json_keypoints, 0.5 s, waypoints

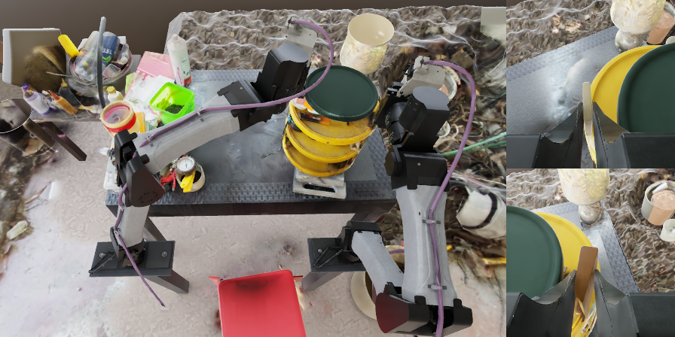R 276 -354 331, 96 -22 -20, -23 -97 -5, 17. L 366 -146 337, 88 -41 -23, -43 -90 -2, 8. Camera -186 -21 847, 48 -2 -87, -2 -100 1
{"right": {"points": [161.4, -327.7, 355.6, 280.3, -335.9, 332.5, 271.6, -371.9, 330.5]}, "left": {"points": [260.6, -96.9, 364.7, 360.4, -159.1, 337.0, 372.5, -133.6, 337.5]}}

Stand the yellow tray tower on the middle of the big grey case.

{"right": {"points": [162.4, -329.0, 339.5, 276.7, -346.6, 306.1, 271.8, -366.0, 305.5]}, "left": {"points": [260.7, -99.0, 349.3, 359.3, -159.4, 315.7, 368.4, -141.6, 316.3]}}
